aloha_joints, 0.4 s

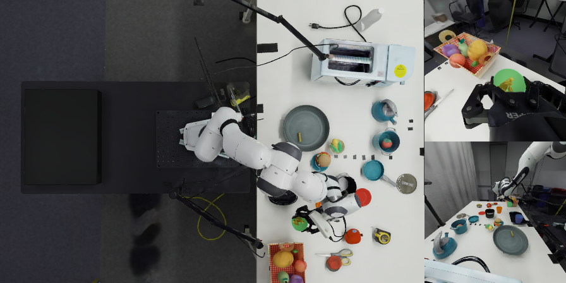R joints -32 42 1 -93 -46 104 -41, 415 -446 131, -63 -43 -65, -57 82 0, 77. Camera -50 -53 1992, 2 1 -100, 100 -1 2
[-0.556, 0.730, 0.026, -1.629, -0.805, 1.809, -0.714, 0.88]

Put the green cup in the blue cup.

[-0.572, 0.662, 0.034, -1.661, -0.789, 1.814, -0.768, 0.42]
